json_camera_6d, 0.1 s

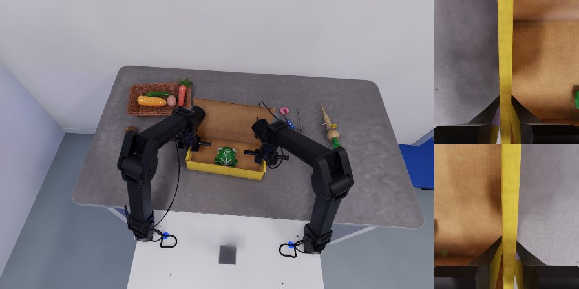R 189 82 1020, -2 52 85, 99 15 -7, 11. L -111 24 1040, -3 47 88, 99 16 -5, 8. Camera 957, 2 -50 -86
{"right": {"position": [0.189, 0.082, 1.020], "rotation": [0.163, -0.839, 0.519, 0.986, 0.148, -0.070], "gripper": 0.011}, "left": {"position": [-0.111, 0.024, 1.040], "rotation": [0.161, -0.870, 0.466, 0.987, 0.155, -0.051], "gripper": 0.008}}

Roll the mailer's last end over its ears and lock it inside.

{"right": {"position": [0.190, 0.081, 1.024], "rotation": [0.165, -0.844, 0.510, 0.986, 0.146, -0.077], "gripper": 0.000}, "left": {"position": [-0.111, 0.030, 1.042], "rotation": [0.161, -0.857, 0.490, 0.986, 0.157, -0.050], "gripper": 0.000}}
